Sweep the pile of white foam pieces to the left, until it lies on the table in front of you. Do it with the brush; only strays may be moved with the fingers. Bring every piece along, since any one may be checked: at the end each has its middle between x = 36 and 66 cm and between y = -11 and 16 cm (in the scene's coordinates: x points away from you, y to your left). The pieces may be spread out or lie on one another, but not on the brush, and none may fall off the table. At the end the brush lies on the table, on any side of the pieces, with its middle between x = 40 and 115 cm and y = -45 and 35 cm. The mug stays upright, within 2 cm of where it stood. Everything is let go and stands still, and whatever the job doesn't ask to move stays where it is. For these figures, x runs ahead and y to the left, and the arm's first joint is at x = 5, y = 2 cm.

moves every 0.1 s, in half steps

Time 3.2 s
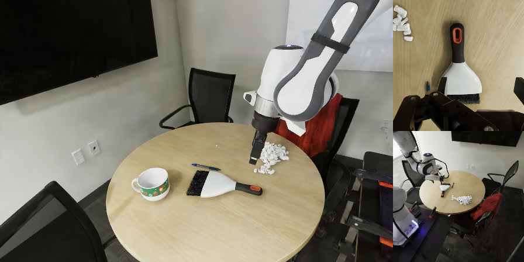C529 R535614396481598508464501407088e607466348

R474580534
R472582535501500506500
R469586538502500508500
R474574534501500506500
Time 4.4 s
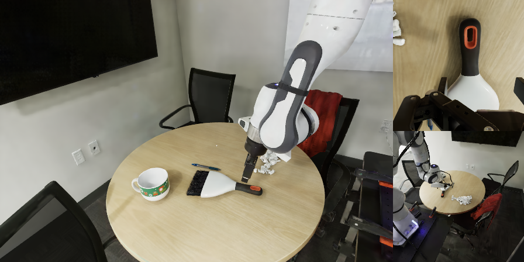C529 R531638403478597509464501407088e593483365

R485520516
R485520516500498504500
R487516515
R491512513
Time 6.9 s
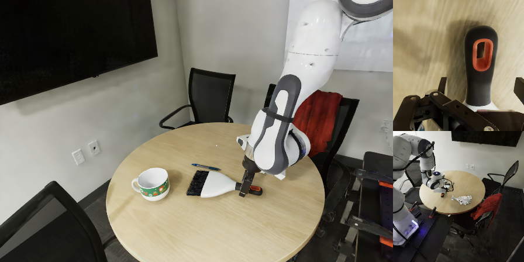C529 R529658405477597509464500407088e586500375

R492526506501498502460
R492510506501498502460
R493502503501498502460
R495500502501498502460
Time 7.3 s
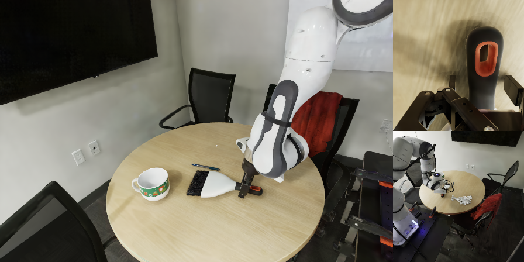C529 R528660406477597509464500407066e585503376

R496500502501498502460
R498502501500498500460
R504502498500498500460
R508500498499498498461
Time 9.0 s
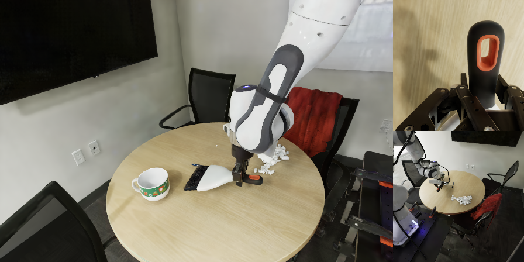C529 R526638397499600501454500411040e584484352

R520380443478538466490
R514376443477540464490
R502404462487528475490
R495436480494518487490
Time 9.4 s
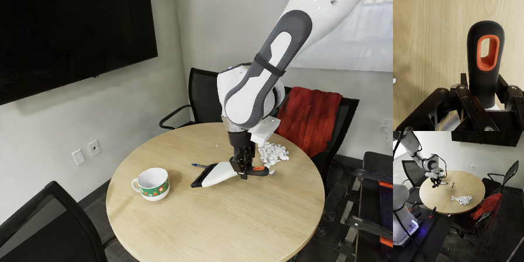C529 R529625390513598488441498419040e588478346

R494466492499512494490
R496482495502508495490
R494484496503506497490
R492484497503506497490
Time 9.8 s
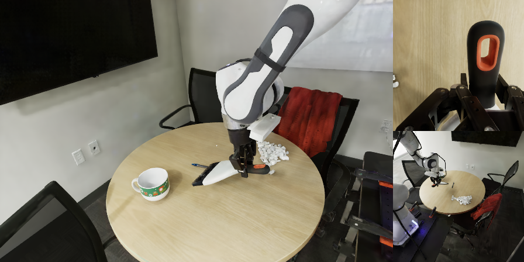C529 R530623389514598487439499421040e589477345

R489484496
R490486498
R493490499
R498494501
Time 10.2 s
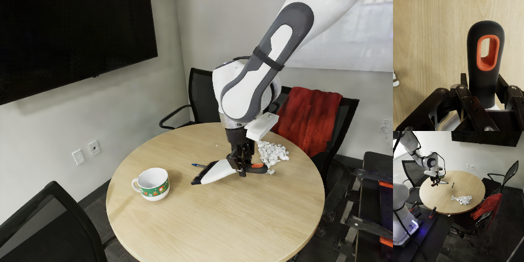C529 R528622389515598488437500422040e589477344

R503496501
R504498500
hold
hold
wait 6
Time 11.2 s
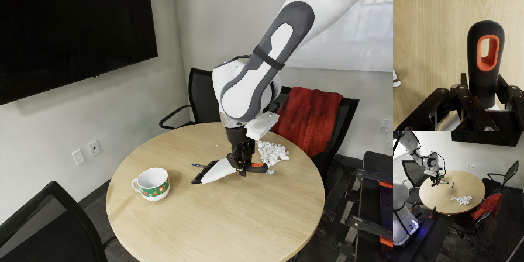C529 R529621389515598488437500422040e589476344

hold
hold
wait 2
R484480494491508491490
R472458486483518482490
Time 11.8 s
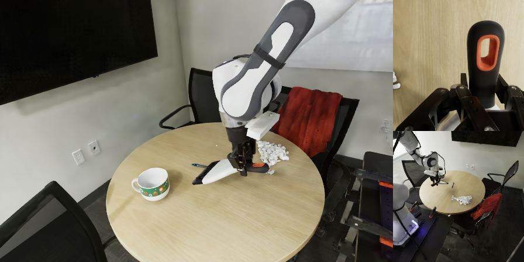C529 R529620387518597486436500423040e589476344

R464440484475528474490
R459432488471532471490
R467440491469534470490
R473452490464536470490
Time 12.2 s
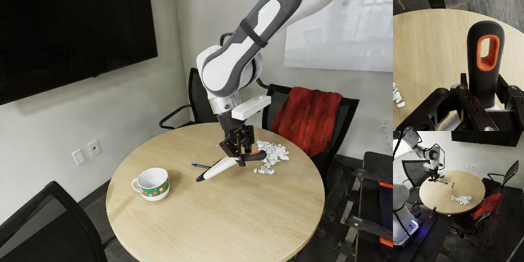C529 R528607384528591470427501432040e589477346

R484464490463538471490
R491470489461538472490
R500474491457538473490
R507474492456538476490
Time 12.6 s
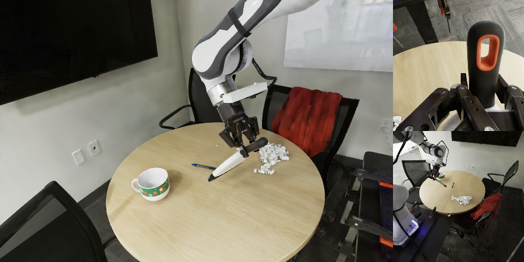C529 R532599383534579449416501445040e587481353

R514476498457538478490
R521478502455536479490
R527480505454536481490
R530482508454536481490
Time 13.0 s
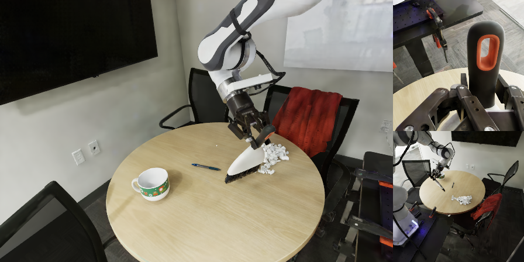C529 R540592383532562429409500460040e588485361

R533488515453538484490
R538492520452538487490
R539496528453538489490
R540500534451538489490
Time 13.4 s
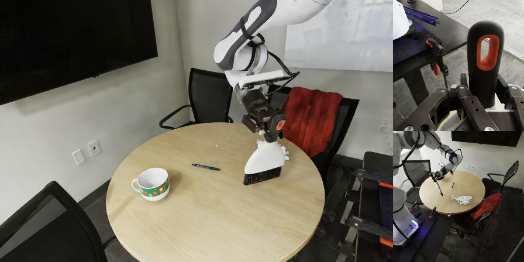C529 R551589386522543412403500476040e591490370

R537504542450536492490
R534508550451536494490
R529528559450536496490
R525546565451536498490
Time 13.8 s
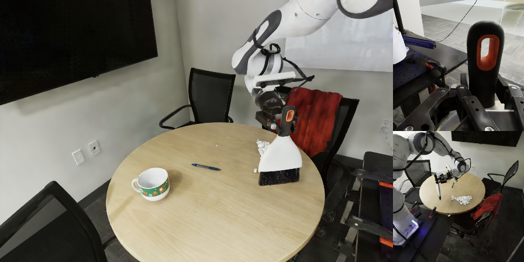C529 R561588392507521402400500493040e596498382

R514570564453528499490
R503590560459522501490
R493602556461516502490
R482584541472510502490
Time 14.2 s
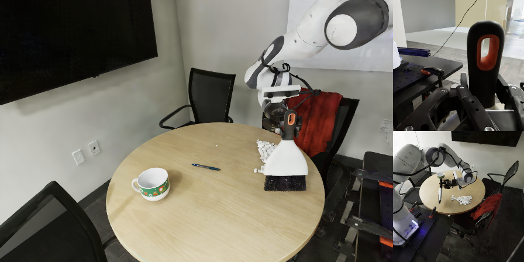C529 R566597399495502400400500505040e600515393

R479584540474504501490
R477586541477502502490
R478580548489500501490
R481578550501500502490
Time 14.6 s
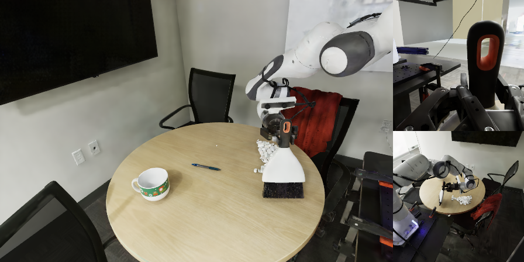C529 R565606403494495400400500506040e603531398

R487568554520500500490
R486556555535500499490
R486554555549500497490
R487562554557500496490
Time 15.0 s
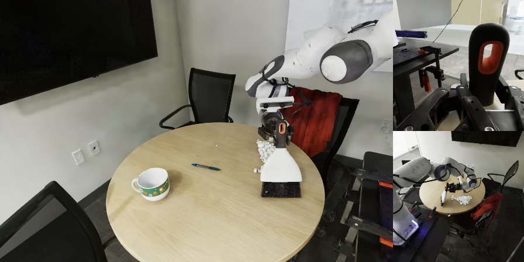C529 R564612412492509401400500508040e604535399

R493562547562498496490
R495562537562498496490
R497560528562498496490
R498558521560498497490
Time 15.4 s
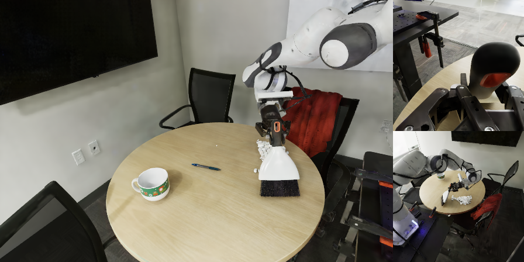C529 R564617420494537407400500507040e600523395

R501554511551500496490
R502548504542500496490
R505542496528500498490
R506538493517500499490
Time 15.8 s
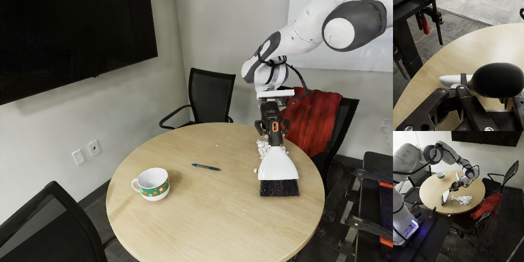C529 R563619422494553416400500507040e597511390

R506496513517500499490
R508454536522502499490
R509422568530502497490
R507396587537504499490
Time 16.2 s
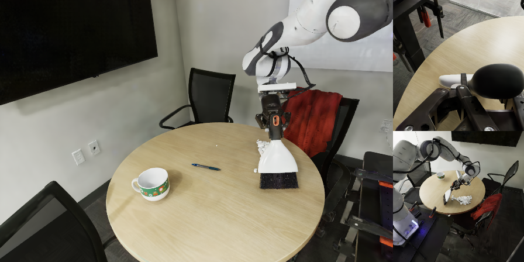C529 R565612428494561421400500507039e598505388

R502398605542506496490
R500410615546506494490
R496444597539506493490
R493476576531504495490
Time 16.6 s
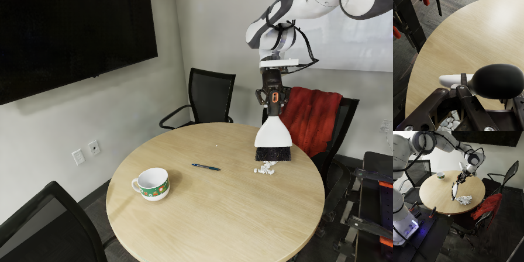C529 R567596444492576436401498510039e601495384

R490502555523502494490
R490516544519502493490
R489516538515502493490
R489512534513502494490
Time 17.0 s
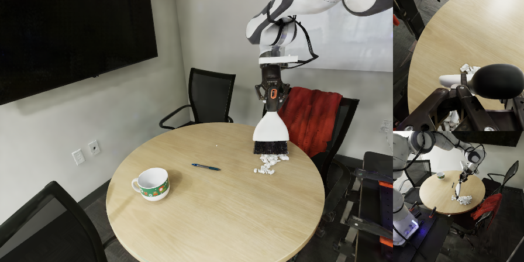C529 R567595450492581442401498511039e601494383

R490510531511502495490
R490510531511500495490
R490508531511500495490
R487508530511500495490
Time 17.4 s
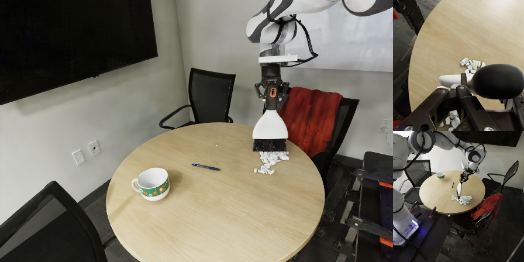C529 R567595453492584446401498511039e601494383

R487510526509500496490
R487510519506500495490
R489512514506500495490
R488512512505500496490
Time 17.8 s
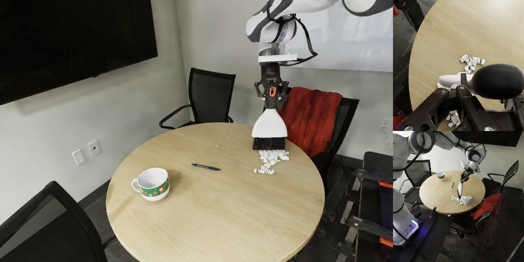C529 R567595454493585447401498511039e601494383

R488514512505500496490
R489514509
R489512509
R493512508
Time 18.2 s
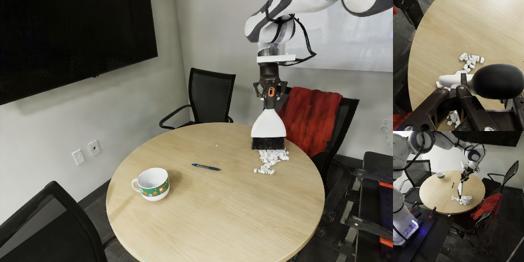C529 R566595455493585448401499511039e601494383

R497512508
R501510506
R502506505
hold
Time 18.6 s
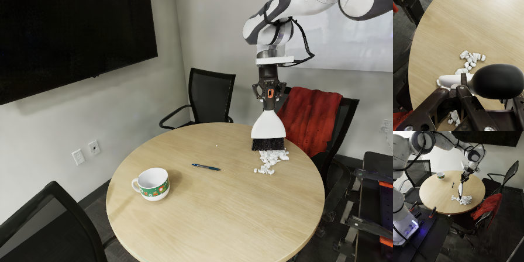C529 R566597456495586449401501511039e600495383

hold
R497496499
R499496498
R498496496
R498498496
R500498496
R500498496
R500498496
R500498496
R499500527507502501490
R498502558515504500490
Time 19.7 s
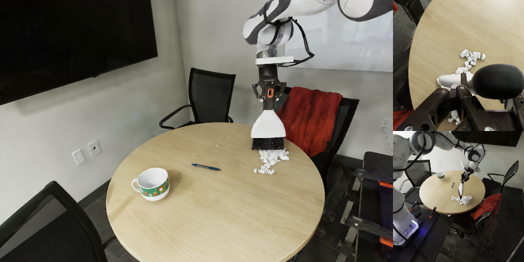C529 R566596457495586450401500511039e600496384

R497502576520506500490
R497508594523506498490
R495516604527506496490
R493520600526504495490
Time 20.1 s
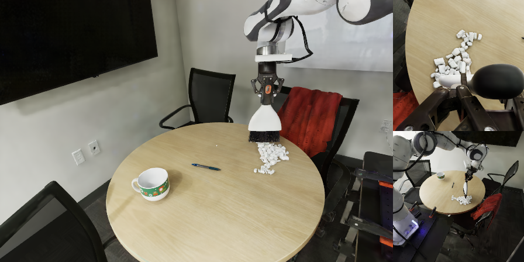C529 R566596467493591458401499514039e601497385

R492524603525504493490
R491526605527504492490
R492524603525504493490
R492546594525508493490
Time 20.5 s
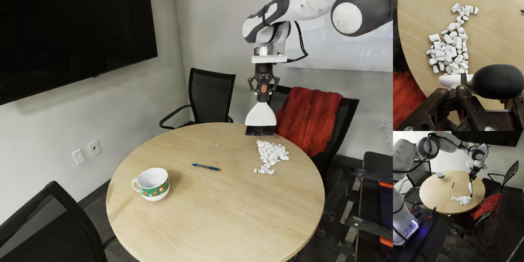C529 R565598481493595470401498517039e601504389

R490566584523512492490
R490562564519510493490
R489566547515508493490
R486564537512508497490
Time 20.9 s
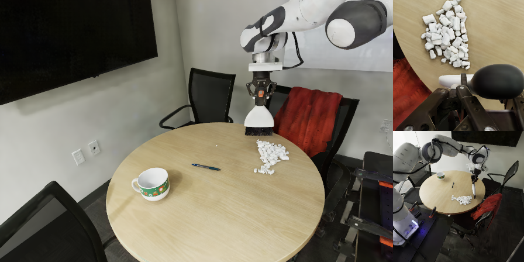C529 R565607489495597478402500521039e600510392

R486552526510506498490
R486542517507504501490
R480524489
R473510464
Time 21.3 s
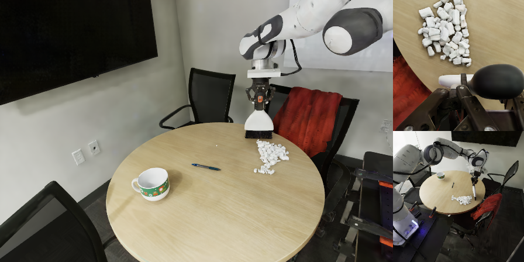C529 R564612490496598480403501523039e599512392

R466502434
R463500409
R470500410
R476498399
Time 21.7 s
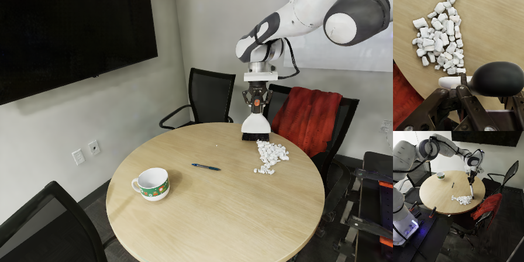C529 R559613482496598481402500522039e595506386

R482498394
R487496400
R487496394
R487494389501502502490
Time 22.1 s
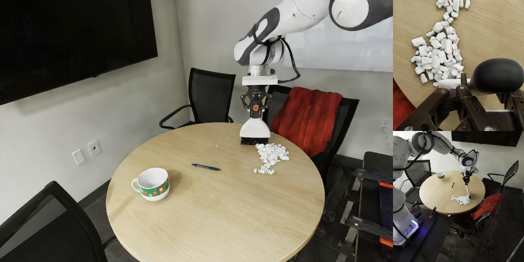C529 R555613470496598481402500522039e592498379

R489494399
R489494395501500502490
R490492392
R493492402
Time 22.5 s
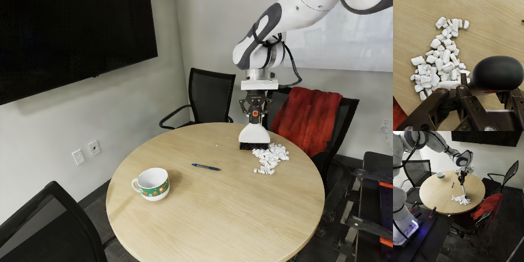C529 R552614459496598481402500521039e591492373

R491492399
R491492394503500501490
R493492404
R491490399
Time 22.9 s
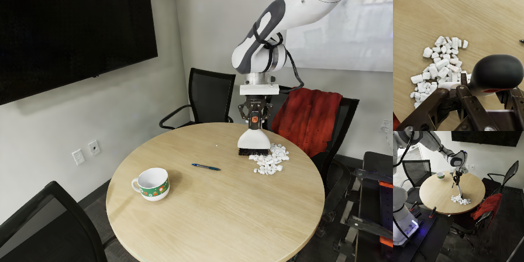C529 R548614445496598480402500521039e591485365

R492490396
R494490406503498501490
R494490401
R493490398
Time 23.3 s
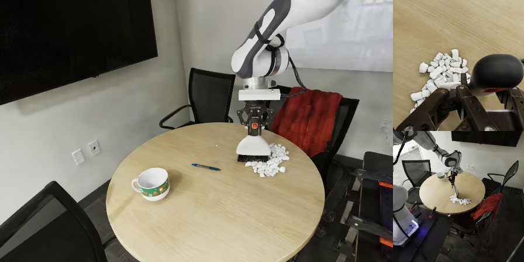C529 R545614433496598480402500520039e592480359

R495490408
R495490403
R495490399503498501490
R498490409
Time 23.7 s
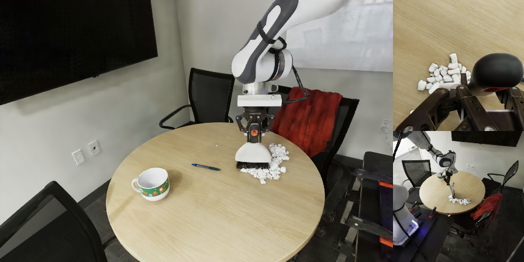C529 R542614420496598480402500520039e593476353

R498490404
R497490402
R499490410504498500490
R499490406
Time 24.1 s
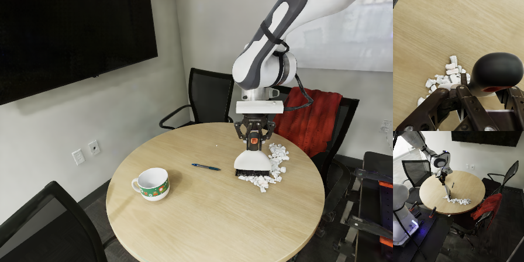C529 R539614408496598480402500519039e595473348

R500490403504496500490
R502490413
R501488411
R500490410
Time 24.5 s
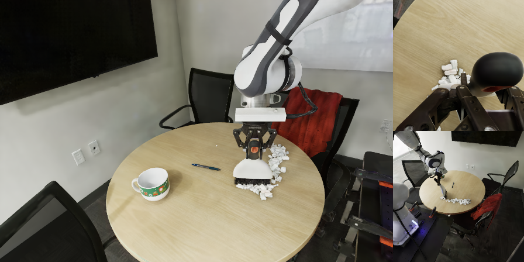C529 R536614395497598480402500518039e597470344

R506472440
R513454470
R520420504
R525392526
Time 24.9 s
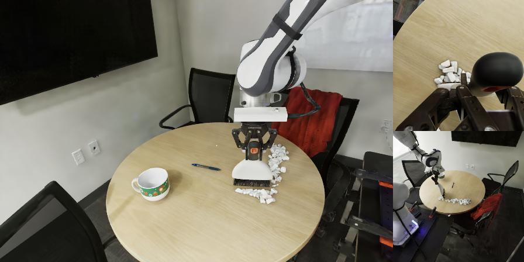C529 R535609392497598482402500518039e601467342

R529374539
R529368548
R522402534
R518442516
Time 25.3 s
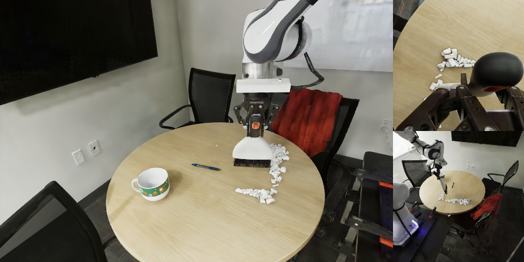C529 R537592400495598482402498518039e611462342

R515478500
R514498492
R511502491
R511502491
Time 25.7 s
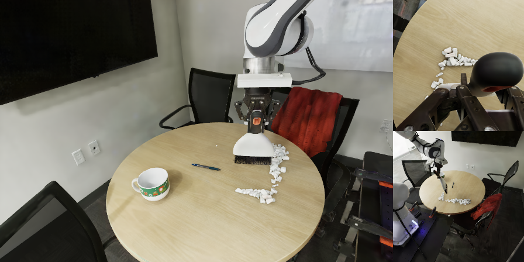C529 R538591400495598482402499518039e613461342

R509502491
R506500493
R504498494
R500498496
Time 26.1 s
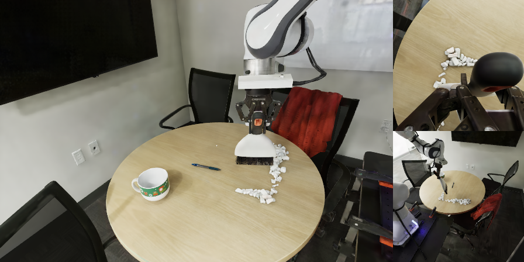C529 R539591399497598482402500518039e613461342

R500496496
R501496497
R502496499
hold
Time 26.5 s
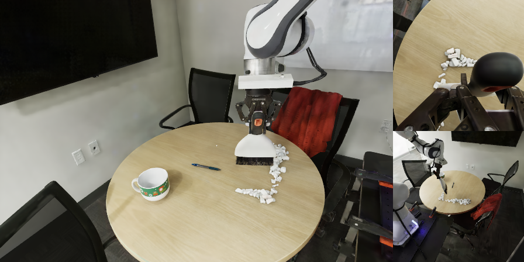C529 R539591399496598481402500518039e613461341

hold
hold
hold
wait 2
R511504530
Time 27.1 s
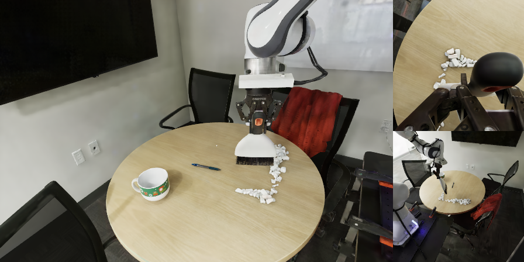C529 R539591399496598481402500518039e614461342

R526508556498504501490
R537512580
R530514574
R527516578496502502490
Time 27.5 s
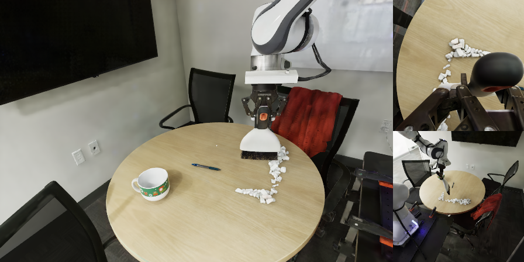C529 R545591406495598482402499521039e615461343

R520520581496504500490
R518522588496504500490
R510522575
R512524578495502502490
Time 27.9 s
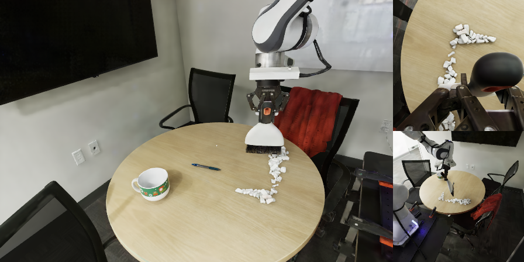C529 R551592418496598482403500524039e612463347

R513526582495502502490
R517526591495504502490
R512524578495502502490
R511524583495502502490
